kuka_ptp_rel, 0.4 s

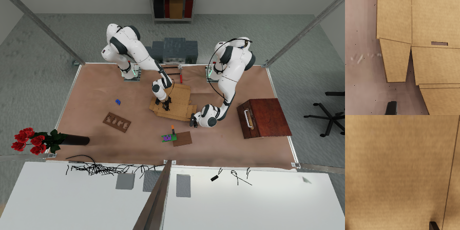R joints 57 39 -4 -114 44 166 115, 408 -15 4, 5 30 -95, -98 21 1, 88. L joints -12 46 -10 -91 -9 126 85, 584 237 29, -26 -22 -94, -96 17 23, 0. Camera 854 35 1063, -31 -2 -95, -2 100 -1

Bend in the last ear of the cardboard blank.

L: PTP_REL {A1 -2.89, A2 -0.27, A3 0.01, A4 0.53, A5 -0.60, A6 -0.06, A7 -2.37}
L: GRIP(0.4)
